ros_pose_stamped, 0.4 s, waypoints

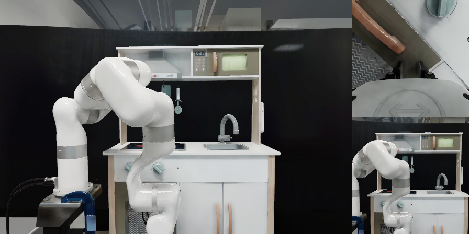R 321 119 93, 3 99 -11, 71 6 70, 28. Camera 374 -762 450, -2 100 -4, 100 2 -1
pose: {position: {x: 0.3213, y: 0.1191, z: 0.0933}, orientation: {x: -0.294, y: -0.683, z: -0.621, w: 0.247}}
gripper: {position: 0.0284}

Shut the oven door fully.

pose: {position: {x: 0.3234, y: 0.1356, z: 0.0918}, orientation: {x: -0.279, y: -0.683, z: -0.629, w: 0.245}}
gripper: {position: 0.0276}
